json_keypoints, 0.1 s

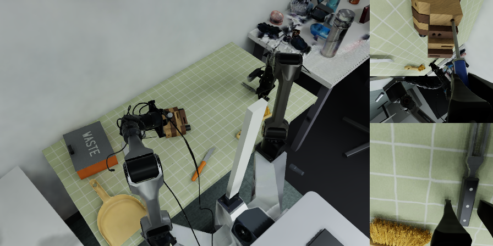R 227 -527 15, -1 1 -100, 10 -99 -1, 41. L 303 13 206, 14 -83 -55, 77 -25 58, 16. Camera -321 443 1147, 47 -39 -79, -64 -77 0
{"right": {"points": [227.8, -528.3, 134.9, 223.9, -497.0, 15.2, 230.2, -557.7, 14.7]}, "left": {"points": [286.6, 111.8, 271.3, 317.3, 8.2, 216.1, 289.6, 17.3, 195.3]}}

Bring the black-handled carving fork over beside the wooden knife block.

{"right": {"points": [228.1, -528.3, 131.4, 224.7, -497.9, 11.5, 231.0, -558.2, 11.4]}, "left": {"points": [286.5, 111.9, 271.1, 311.0, 10.3, 211.3, 295.5, 15.4, 199.6]}}
